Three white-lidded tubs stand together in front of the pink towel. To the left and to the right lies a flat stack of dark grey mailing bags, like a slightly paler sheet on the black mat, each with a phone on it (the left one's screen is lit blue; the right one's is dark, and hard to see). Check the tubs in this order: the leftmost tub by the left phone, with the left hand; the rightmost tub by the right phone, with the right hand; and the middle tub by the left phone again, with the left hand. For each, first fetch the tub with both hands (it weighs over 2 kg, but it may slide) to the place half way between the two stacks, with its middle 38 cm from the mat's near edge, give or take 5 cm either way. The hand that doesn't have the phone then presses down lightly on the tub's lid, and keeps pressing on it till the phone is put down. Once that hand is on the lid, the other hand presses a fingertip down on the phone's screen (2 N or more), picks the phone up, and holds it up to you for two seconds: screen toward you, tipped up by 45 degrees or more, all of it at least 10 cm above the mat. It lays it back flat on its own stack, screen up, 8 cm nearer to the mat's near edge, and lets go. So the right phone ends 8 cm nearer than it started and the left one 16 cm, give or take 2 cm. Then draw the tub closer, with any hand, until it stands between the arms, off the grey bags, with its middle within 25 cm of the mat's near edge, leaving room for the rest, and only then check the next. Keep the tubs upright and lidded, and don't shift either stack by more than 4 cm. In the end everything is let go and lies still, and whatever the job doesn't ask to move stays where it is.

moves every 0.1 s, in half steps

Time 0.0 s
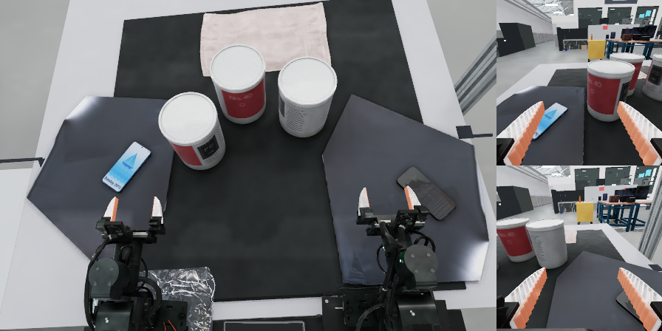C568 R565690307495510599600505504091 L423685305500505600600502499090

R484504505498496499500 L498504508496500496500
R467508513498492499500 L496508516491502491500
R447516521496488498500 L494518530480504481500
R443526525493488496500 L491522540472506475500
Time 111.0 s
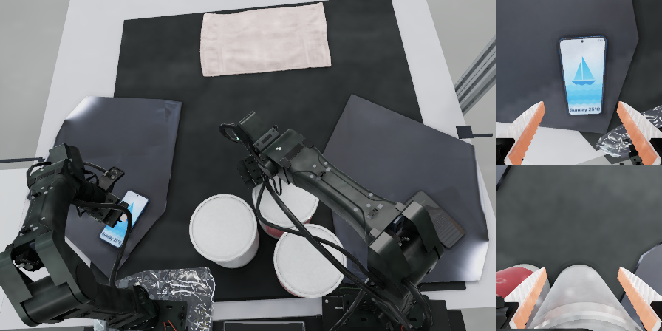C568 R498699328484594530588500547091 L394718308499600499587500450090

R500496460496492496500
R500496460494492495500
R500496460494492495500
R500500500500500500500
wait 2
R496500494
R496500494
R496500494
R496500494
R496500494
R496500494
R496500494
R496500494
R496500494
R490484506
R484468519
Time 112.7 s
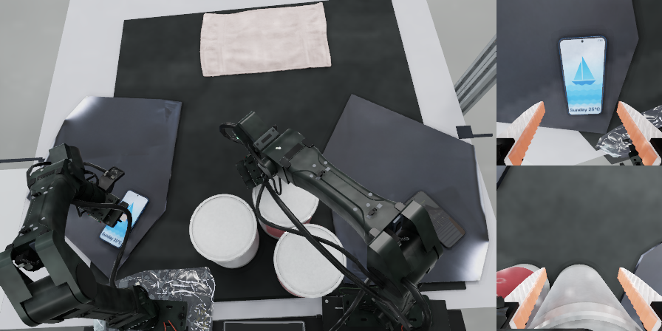C568 R498699328485595528588500547091 L394718308499600499587500450090

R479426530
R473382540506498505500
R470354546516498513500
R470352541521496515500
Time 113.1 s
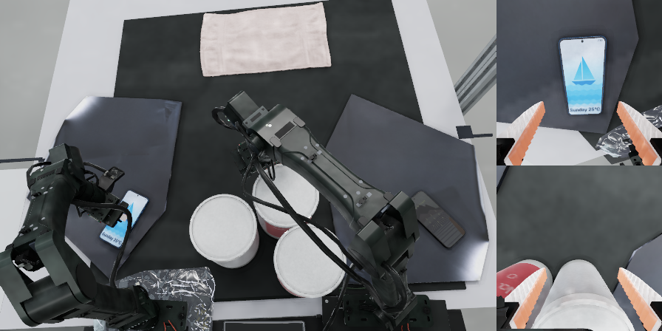C568 R497689331489597522589499546091 L394718308499600499587500450090

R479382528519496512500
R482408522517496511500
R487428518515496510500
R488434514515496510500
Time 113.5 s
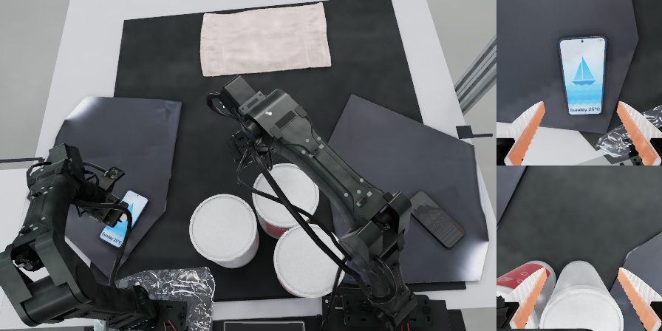C568 R496681332488597523589500546091 L394718308499600499587500450090

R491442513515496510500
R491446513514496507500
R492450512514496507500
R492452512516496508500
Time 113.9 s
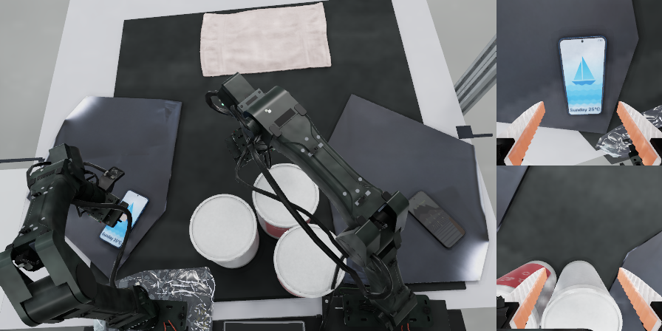C568 R495680333488597523589500546091 L394718308499600499587500450090

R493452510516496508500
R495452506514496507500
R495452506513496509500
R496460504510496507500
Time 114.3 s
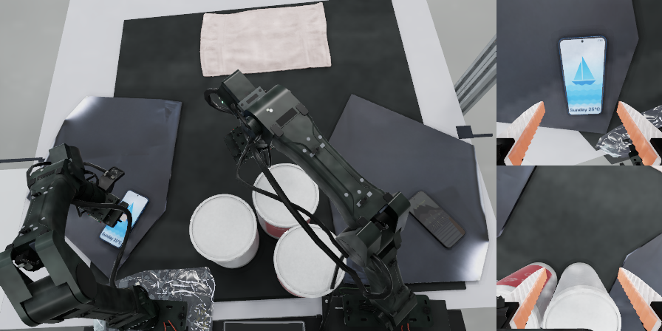C568 R495678333487596525589500546091 L394718308499600499587500450090

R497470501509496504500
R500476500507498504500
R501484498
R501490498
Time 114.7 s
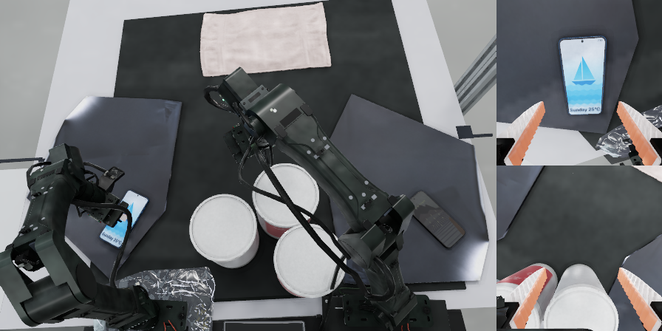C568 R495675334484595528588501548091 L394718308499600499587500450090

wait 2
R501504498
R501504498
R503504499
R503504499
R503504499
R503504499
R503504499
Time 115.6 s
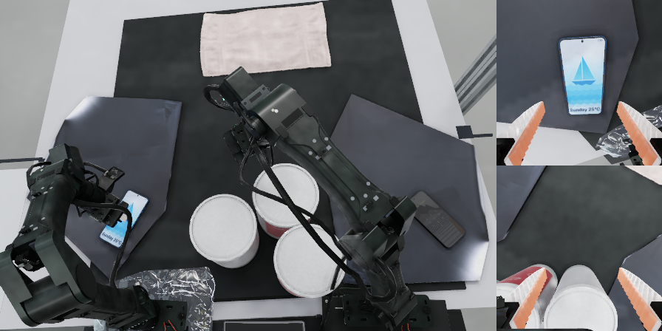C568 R495674334484594529588500548091 L394718308499600499587500450090

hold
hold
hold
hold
